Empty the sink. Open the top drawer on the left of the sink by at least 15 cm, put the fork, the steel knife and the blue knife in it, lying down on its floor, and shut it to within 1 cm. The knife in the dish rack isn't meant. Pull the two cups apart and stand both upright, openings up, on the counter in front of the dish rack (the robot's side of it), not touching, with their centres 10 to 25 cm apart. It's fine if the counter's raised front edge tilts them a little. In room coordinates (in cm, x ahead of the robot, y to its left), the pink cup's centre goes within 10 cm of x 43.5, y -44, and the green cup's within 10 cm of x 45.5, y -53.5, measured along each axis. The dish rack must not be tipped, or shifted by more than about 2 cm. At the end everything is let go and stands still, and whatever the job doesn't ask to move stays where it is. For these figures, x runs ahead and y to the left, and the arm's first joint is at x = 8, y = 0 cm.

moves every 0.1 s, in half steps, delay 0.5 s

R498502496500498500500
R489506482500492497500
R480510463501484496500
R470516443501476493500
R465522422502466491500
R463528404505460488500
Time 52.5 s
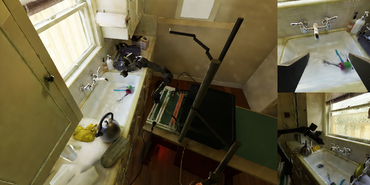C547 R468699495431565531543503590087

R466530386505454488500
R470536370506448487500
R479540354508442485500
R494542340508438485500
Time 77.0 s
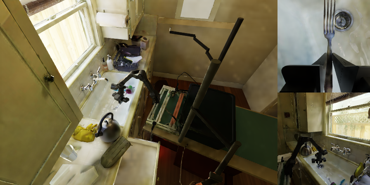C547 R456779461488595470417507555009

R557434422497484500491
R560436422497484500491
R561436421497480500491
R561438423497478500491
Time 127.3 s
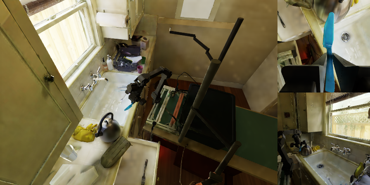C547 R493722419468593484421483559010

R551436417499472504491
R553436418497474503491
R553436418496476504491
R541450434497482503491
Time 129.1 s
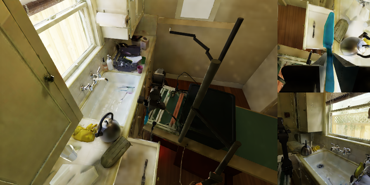C547 R517695374472590467404477518010

R470648367503500494491
R470670373503502494491
R473686384501502493491
R480698400500502494491
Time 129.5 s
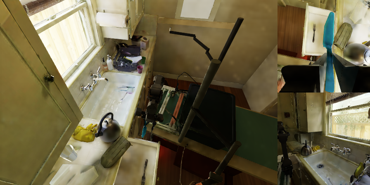C547 R512713351475591468404480518010

R483704420501502496491
R487706440503502494491
R492698461503502494491
R497680476
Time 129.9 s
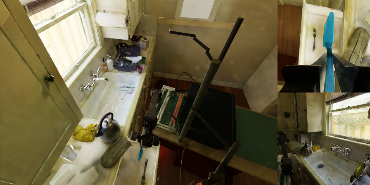C547 R507744330478593471403483519010

R501658490501502496491
R503628497
R504594504
R502554504
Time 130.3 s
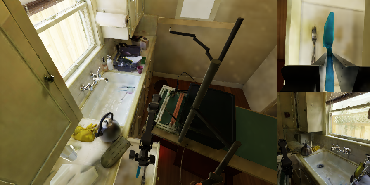C547 R505786318481594473403487520010

R500520500
hold
hold
hold
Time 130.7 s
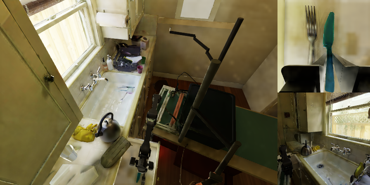C547 R506814318483595473403488521010

hold
R500502500500500497491
R500504500
R501502499500500497514
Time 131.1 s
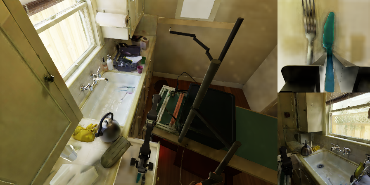C547 R506816318483595473403488521010

R500502500500500500513
R500502500500500500512
hold
hold
hold
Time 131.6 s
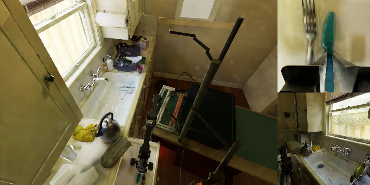C547 R506816318484595473403490521018

hold
R504474504
R507444507
R533420517503494497500
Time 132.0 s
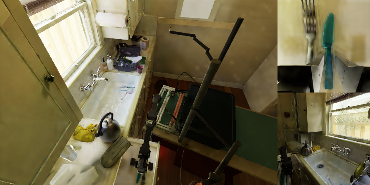C547 R506816318484595473403490521021

R559412527506490497500
R566412541507488495500
R559412548504490496500
R543410560503494497500
R533410568503496497500
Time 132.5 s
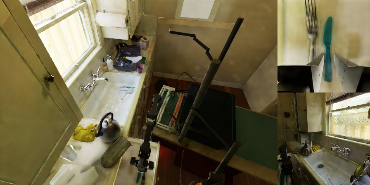C547 R508807320485595473403490520021

R519412574500500497540
R510416582500502497540
R500420586497504497540
R494420587497506497529
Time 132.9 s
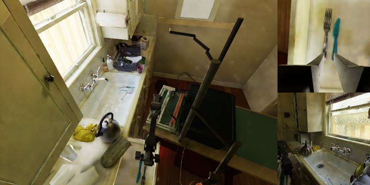C547 R519788328489596475401492513021

R487424588496508499516
R484426589494510497500
R480430593493512499500
R479430592493514499500
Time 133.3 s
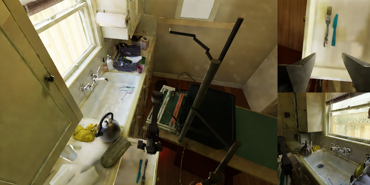C547 R522770344491596475401494514071

R478432593492516500500
R476434595492518500500
R476436595490520502500
R476436595490520502500
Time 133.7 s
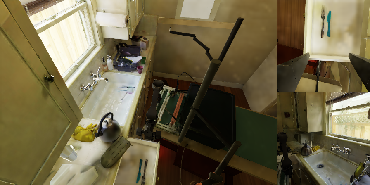C547 R518755361490595472402496521086

R475436596490522502500
R476436597490524502500
R476438597489528503500
R478438599490532505500
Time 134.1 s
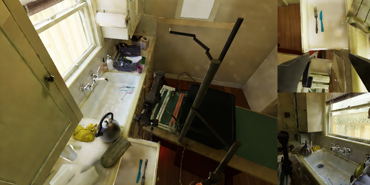C547 R513741380485593467406497533086

R479438597492534503500
R481438596490536505500
R482440591492538506500
R484444589492538506500
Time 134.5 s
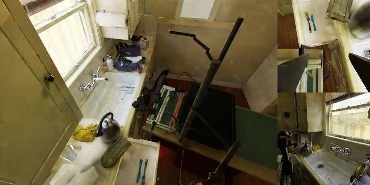C547 R508727400478590463413499549086

R487448583493538505500
R488448581495538506500
R491450575495538506500
R491452575496538504500
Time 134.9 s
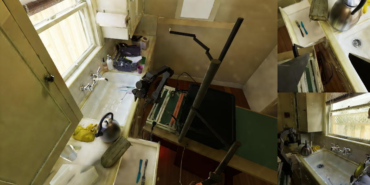C547 R504715419465587465428499570086

R494456573496538504500
R495456571497538506500
R496456567499538504500
R496458567497538503500
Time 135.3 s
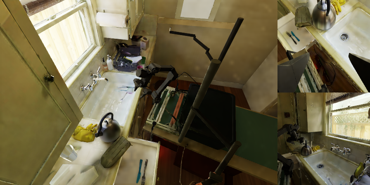C547 R502704436453584473450500587086

R497466554497532503500
R496474543497524503500
R498486520499512501500
R500496506
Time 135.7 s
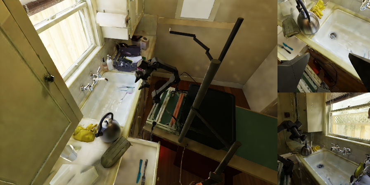C547 R501694452444582486478501598086

hold
hold
hold
R494502503
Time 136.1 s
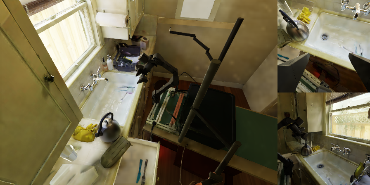C547 R500690459441581493492503600086

R478502510500502500500
R453506522500506500500
R430512536500510500500
R412520550501514499500
R395528562501518499500
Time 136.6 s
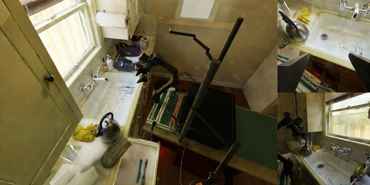C547 R500690459441581493492502600086

R385540576500520497500
R380556594499522499500
R378574608499522499500
R383590620500524500500
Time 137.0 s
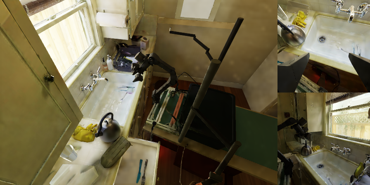C547 R487692465441581497498503600086

R393608630500526497500
R407624638500528497500
R425638642500528497500
R443650646500528500500
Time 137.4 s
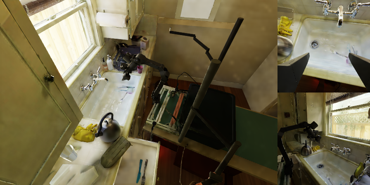C547 R463704483443582505513502599086

R464660638500528500500
R486664631500526497500
R504666620500526497500
R519660607499524499500
